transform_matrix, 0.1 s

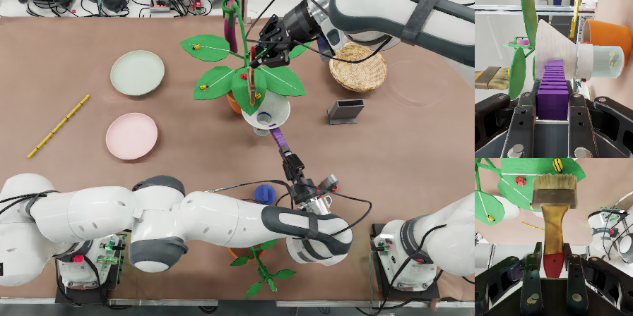R 400 -17 459, -9 71 -69, -99 -11 2, 30. L 256 -119 196, 93 36 5, 5 2 -100, 23. Camera -84 17 1053, 35 1 -94, 0 -100 -1
right matrix: 0.060 -0.994 -0.092 0.400 -0.691 -0.108 0.714 -0.017 -0.720 0.021 -0.694 0.459; gripper: 0.030
left matrix: 0.364 0.050 0.930 0.256 -0.931 0.017 0.363 -0.119 0.002 -0.999 0.053 0.196; gripper: 0.023

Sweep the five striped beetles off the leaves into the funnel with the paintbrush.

right matrix: 0.084 -0.991 -0.106 0.391 -0.683 -0.135 0.718 -0.052 -0.725 0.012 -0.688 0.460; gripper: 0.000
left matrix: 0.364 0.050 0.930 0.256 -0.931 0.017 0.363 -0.119 0.002 -0.999 0.053 0.197; gripper: 0.000
